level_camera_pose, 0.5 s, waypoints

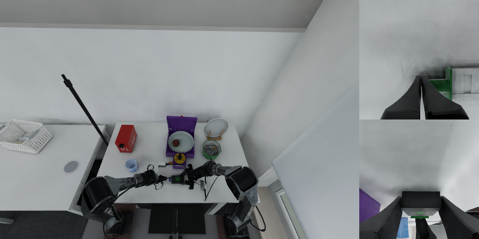R 36 914 316, -64 77 0, 0 1 -100, 46. L -131 920 315, 0 96 28, 100 0 1, 0. Camera 934, 1 75 66, 100 -2 0
R509728329436577500500501400046 L467730329500596528600500501000

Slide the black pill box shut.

R509728329436577501500501400042 L480729329500596528600500501000
